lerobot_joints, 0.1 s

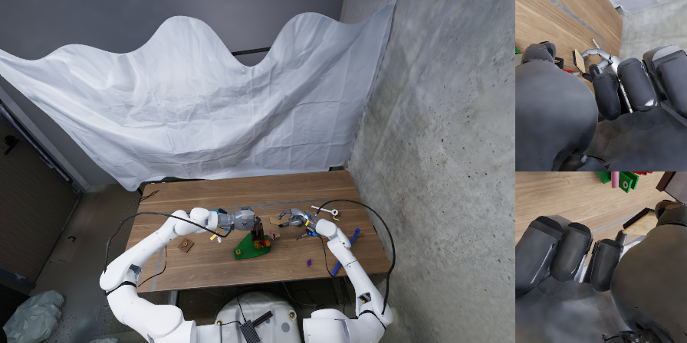R joints -51 -53 -8 -105 17 -14 34, 538 -162 186, -21 78 -59, -91 6 41, 43, tips -73 -140 221, -73 -195 222, -31 -144 124, -10 -148 121, 4 -149 111. L joints -13 59 61 -121 80 -42 12, 510 -4 314, 76 -21 -62, -11 -97 19, 50, tips -57 132 228, -55 193 229, -23 143 133, -4 147 129, 11 154 118. Camera -90 -40 1311, 67 -1 -75, -6 -100 -3
{"right_j1.pos": -51.3, "right_j2.pos": -52.7, "right_j3.pos": -8.1, "right_j4.pos": -104.6, "right_j5.pos": 17.4, "right_j6.pos": -13.8, "right_j7.pos": 34.0, "right_grip.pos": 45, "right_thumb_x.pos": -73.1, "right_thumb_y.pos": -139.7, "right_thumb_z.pos": 220.6, "right_index_x.pos": -73.2, "right_index_y.pos": -195.0, "right_index_z.pos": 222.1, "right_middle_x.pos": -31.4, "right_middle_y.pos": -143.9, "right_middle_z.pos": 124.3, "right_ring_x.pos": -9.9, "right_ring_y.pos": -148.2, "right_ring_z.pos": 121.3, "right_little_x.pos": 4.3, "right_little_y.pos": -149.5, "right_little_z.pos": 110.8, "left_j1.pos": -13.4, "left_j2.pos": 59.0, "left_j3.pos": 61.3, "left_j4.pos": -120.9, "left_j5.pos": 79.7, "left_j6.pos": -41.9, "left_j7.pos": 11.9, "left_grip.pos": 53, "left_thumb_x.pos": -56.6, "left_thumb_y.pos": 132.1, "left_thumb_z.pos": 228.1, "left_index_x.pos": -55.0, "left_index_y.pos": 193.3, "left_index_z.pos": 229.4, "left_middle_x.pos": -22.8, "left_middle_y.pos": 143.2, "left_middle_z.pos": 133.2, "left_ring_x.pos": -3.5, "left_ring_y.pos": 147.1, "left_ring_z.pos": 129.3, "left_little_x.pos": 10.6, "left_little_y.pos": 154.4, "left_little_z.pos": 117.5}

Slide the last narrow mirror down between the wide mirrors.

{"right_j1.pos": -51.5, "right_j2.pos": -54.6, "right_j3.pos": -5.7, "right_j4.pos": -107.7, "right_j5.pos": 26.7, "right_j6.pos": -19.7, "right_j7.pos": 37.0, "right_grip.pos": 0, "right_thumb_x.pos": -73.1, "right_thumb_y.pos": -139.6, "right_thumb_z.pos": 220.6, "right_index_x.pos": -73.2, "right_index_y.pos": -195.0, "right_index_z.pos": 222.1, "right_middle_x.pos": -31.4, "right_middle_y.pos": -144.0, "right_middle_z.pos": 124.1, "right_ring_x.pos": -9.9, "right_ring_y.pos": -148.0, "right_ring_z.pos": 121.6, "right_little_x.pos": 4.2, "right_little_y.pos": -149.7, "right_little_z.pos": 110.6, "left_j1.pos": -13.7, "left_j2.pos": 62.4, "left_j3.pos": 59.7, "left_j4.pos": -116.3, "left_j5.pos": 79.3, "left_j6.pos": -42.5, "left_j7.pos": 25.7, "left_grip.pos": 51, "left_thumb_x.pos": -56.6, "left_thumb_y.pos": 132.0, "left_thumb_z.pos": 228.1, "left_index_x.pos": -55.0, "left_index_y.pos": 193.4, "left_index_z.pos": 229.4, "left_middle_x.pos": -22.8, "left_middle_y.pos": 143.3, "left_middle_z.pos": 133.0, "left_ring_x.pos": -3.5, "left_ring_y.pos": 147.1, "left_ring_z.pos": 129.3, "left_little_x.pos": 10.5, "left_little_y.pos": 154.5, "left_little_z.pos": 117.4}
